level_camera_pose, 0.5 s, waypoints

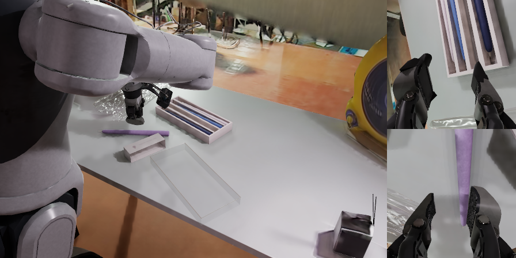R -194 602 923, 3 98 19, -13 19 -97, 40. L -132 553 1076, 80 53 -30, -60 69 -40, 44. Camera 665, 0 57 82, 100 0 0
R452651481503598519487519403040 L467638519580553470440569460044

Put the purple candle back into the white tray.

R448652479502598517490518402040 L467638519580553472440570461044
